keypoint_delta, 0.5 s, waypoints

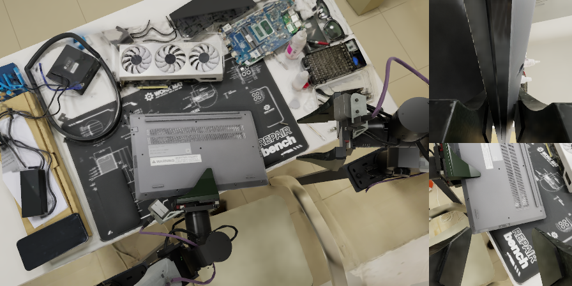R 185 602 126, -95 30 5, 8 10 99, 77. L -22 723 60, -16 16 97, 28 -94 20, 21. Camera 812, 0 98 19, 100 0 0

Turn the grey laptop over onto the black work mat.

R499504509498478489497508492 L502439467514498498533461512
